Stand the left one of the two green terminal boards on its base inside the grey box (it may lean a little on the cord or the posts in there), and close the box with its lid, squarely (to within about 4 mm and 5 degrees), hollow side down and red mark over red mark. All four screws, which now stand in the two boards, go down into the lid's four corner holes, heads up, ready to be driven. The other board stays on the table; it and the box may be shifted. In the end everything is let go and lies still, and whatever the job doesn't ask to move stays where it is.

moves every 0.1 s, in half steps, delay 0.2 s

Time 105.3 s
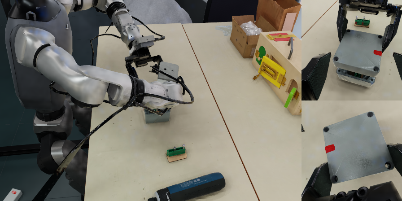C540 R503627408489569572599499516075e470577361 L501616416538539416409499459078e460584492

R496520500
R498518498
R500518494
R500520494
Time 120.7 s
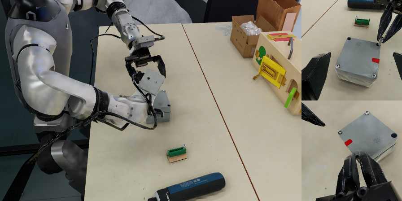C540 R496624402516556581598502480006e455572349 L501616416538539416409499459078e460584492

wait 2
R502504498
R502506498
R502510500
R500512502
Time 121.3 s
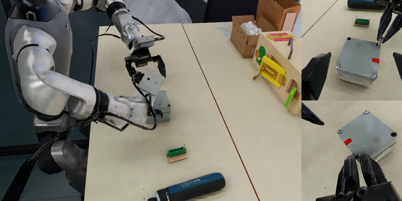C540 R496624401516556581598501479006e455572349 L501616416538539416409499459078e460584492

R500512500
R500512500
R498508500
R498506500
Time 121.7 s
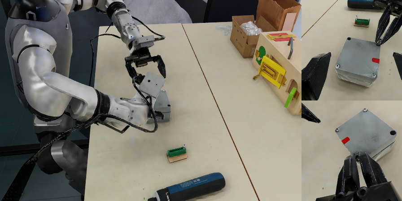C540 R496626401516556581598501479006e455573349 L501616416538539416409499459078e460584492

hold
hold
R498502500500500500514
R498502500500500500507
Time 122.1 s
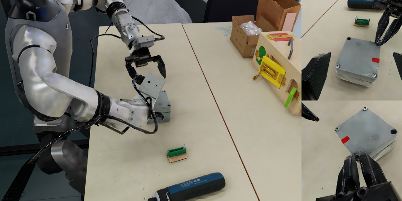C540 R496626401516556581598501479006e456573349 L501616416538539416409499459078e460584492

hold
hold
hold
hold
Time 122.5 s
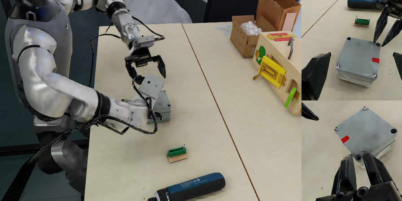C540 R496627401516556581598501479013e456573349 L501616416538539416409499459078e460584492

hold
R502482496500500500540
R505464490500502500540
R521468468500512500540
R538480451504522500523
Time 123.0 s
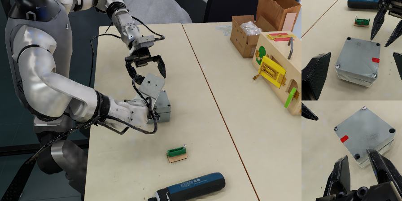C540 R497626400517557580598500479037e455573349 L501616416538539416409499459078e460584492

R549492440504526500510
R553496432502528498500
R553498432502528498500
R553500432502528498500
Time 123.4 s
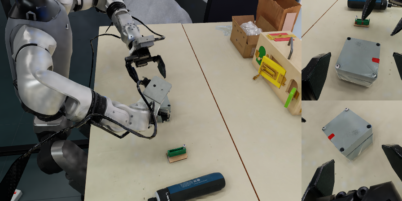C540 R502623392525558578595501468069e454572348 L501616416538539416409499459078e460584492

R540496451502522498500
R538500455502520498500
R535504457504518498500
R538506453502520498500
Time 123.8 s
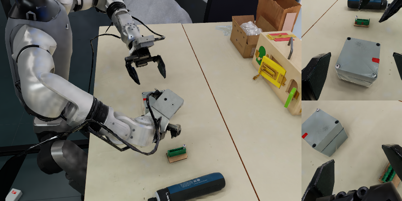C540 R509625381536558573590501456069e455574349 L501616416538539416409499459078e460584492

R533500458502518496500
R527498466502514496500
R520496477502510496500
R518496481502508498500
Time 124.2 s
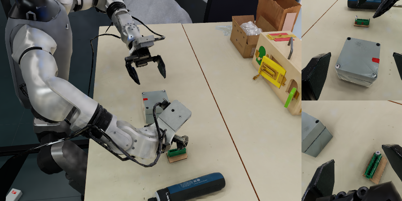C540 R514627375542558570585501448069e457576350 L501616416538539416409499459078e460584492

R515496483502508498500
R515498483502508498500
R515498483502510498500
R515498483502508498500
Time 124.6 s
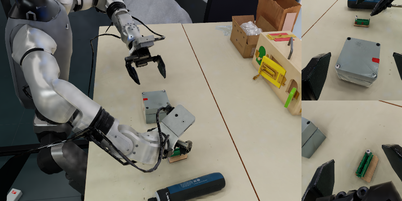C540 R516628372545558568583501445069e458578350 L501616416538539416409499459078e460584492

R515498483502508498500
R513496485502508498500
R509494491502506498500
R504494494
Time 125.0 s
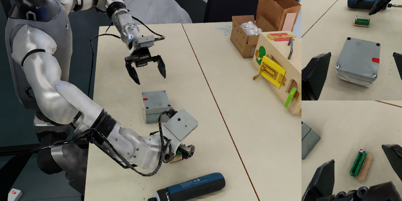C540 R517629370547558567581501442069e458580351 L501616416538539416409499459078e460584492

R504496496
R504494496
R504494496
R504496496
R502496496
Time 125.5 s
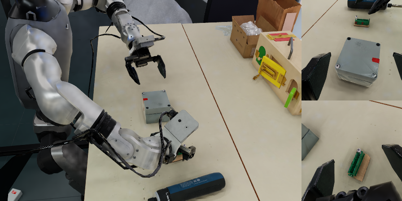C540 R518628369548557566581501441069e459580351 L501616416538539416409499459078e460584492

hold
hold
hold
R506510506500500500460
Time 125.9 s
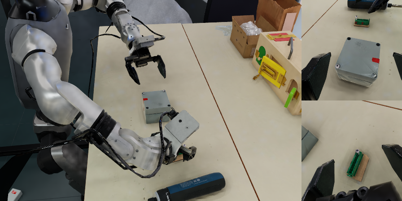C540 R518628368549557566580501440069e459580351 L501616416538539416409499459078e460584492

R509520513500500500460
R513526515500500500462
R511526511498500500482
R510522507498500498493
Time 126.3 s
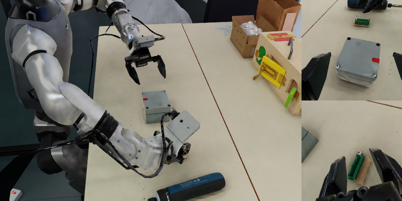C540 R519630370548557567581502441030e460581352 L501616416538539416409499459078e460584492

R506518502
R504512502
R504510502
R506512504
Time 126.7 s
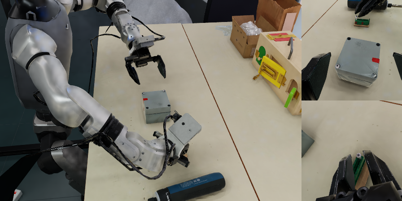C540 R520633372548556567581501441017e462585354 L501616416538539416409499459078e460584492

R506516506
R506514504
R502508502
R500504500
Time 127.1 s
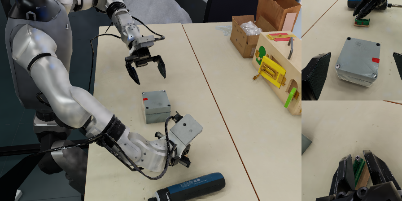C540 R522635373549556567580501441017e463586356 L501616416538539416409499459078e460584492

hold
hold
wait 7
R498502500498500502489
R500502500498500502489
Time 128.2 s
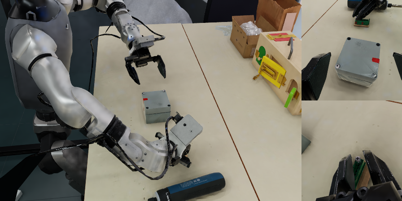C540 R522636374549556567581501441017e463587356 L501616416538539416409499459078e460584492

hold
hold
hold
hold
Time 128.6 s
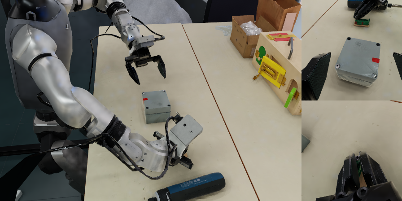C540 R522636373549557566580501440006e463587356 L501616416538539416409499459078e460584492

R500488500500500500506
R500476500
R498460506
R497454508
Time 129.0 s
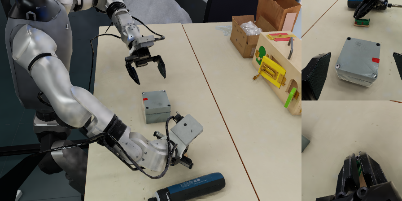C540 R522635373548557566580501440006e463585355 L501616416538539416409499459078e460584492

R487448541502488500500
R478448575502476500500
R471456588502468502500
R469466586502468502500
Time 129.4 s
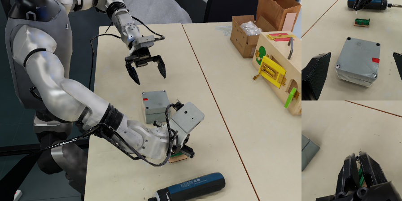C540 R521626376547557567582500443006e461579353 L501616416538539416409498459078e460584492

R474470578500472502500
R476478570500476500500
R479486563500480500500
R484492553502484500500
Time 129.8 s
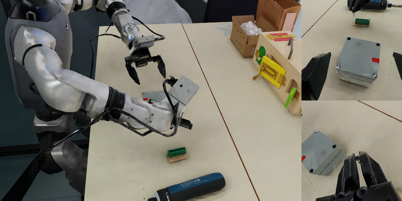C540 R517620390533557575591501459006e461573352 L501616416538539416409498459078e460584492

R486492547502486498500
R489492539502488498500
R494490528502492498500
R496494524502494498500
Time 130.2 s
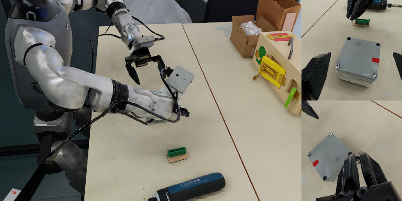C540 R514619398526558577594502467006e462573353 L501616416538539416409498459078e460584492

R496498522
R496500524
R496500522
R494500522502494498500
